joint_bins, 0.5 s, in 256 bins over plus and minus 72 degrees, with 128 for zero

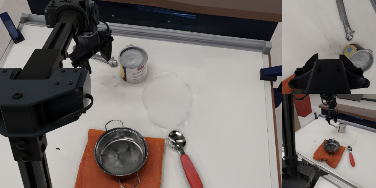R joints 8 25 -4 0 65 -46, 389 50 88, 7 -3 -100, 79 -61 7, 41. Camera -21 -105 596, 56 9 -83, 15 -99 0

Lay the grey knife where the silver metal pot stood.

127 167 71 134 149 91 193
